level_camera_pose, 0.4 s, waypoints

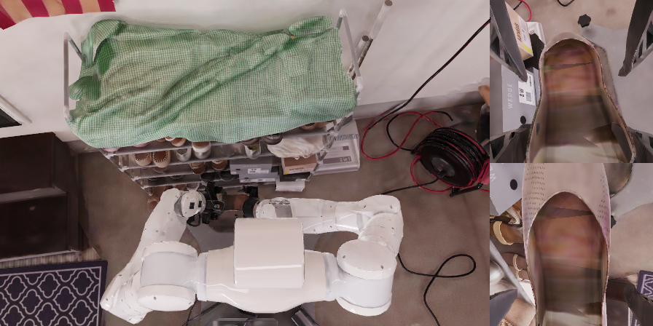R -17 1413 319, -49 80 34, -10 33 -94, 86. L -75 1410 323, 50 85 19, -15 30 -94, 63. Camera 1362, 1 95 32, 100 -1 0
R496853330451580534490533406086 L481852331550585519485530406063

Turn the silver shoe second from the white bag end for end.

R491862334451581533491533406087 L481852331550585519485530406023
